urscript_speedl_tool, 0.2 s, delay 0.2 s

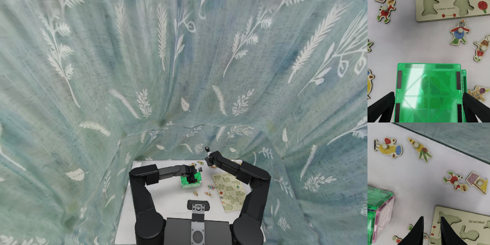R 215 1152 551, -7 99 15, 92 0 39, 19. L 97 1193 459, 54 84 9, 13 2 -99, 76. Camera 1300, 0 76 65, 100 0 0

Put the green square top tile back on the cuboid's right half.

speedl(in_tool([0.000, 0.000, 0.000, 0.00, 0.00, 0.00]), a=5) # right
rq_move(208) # right
speedl(in_tool([-0.001, 0.002, 0.003, 0.03, 0.00, 0.00]), a=5) # left
rq_move(23) # left
